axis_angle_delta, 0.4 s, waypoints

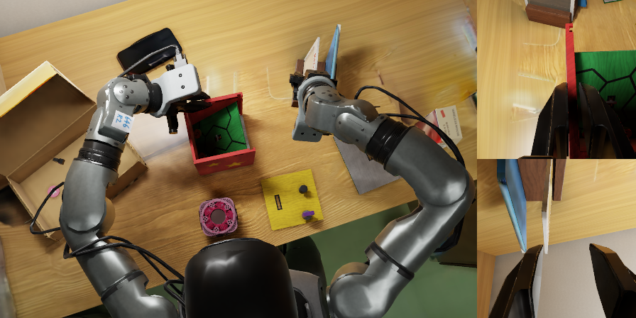R 374 -160 157, 58 -8 -81, 23 97 6, 34. L 367 30 135, 5 -77 -64, -100 -6 -1, 7. Camera 97 10 942, 19 -3 -98, -15 -99 0

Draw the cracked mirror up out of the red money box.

right position: -1.2 2.2 0.2; rotation: 0.82 0.26 0.51 10.8; gripper: 3.4
left position: -0.2 0.1 -0.6; rotation: 0.71 0.69 0.14 0.8; gripper: 0.0
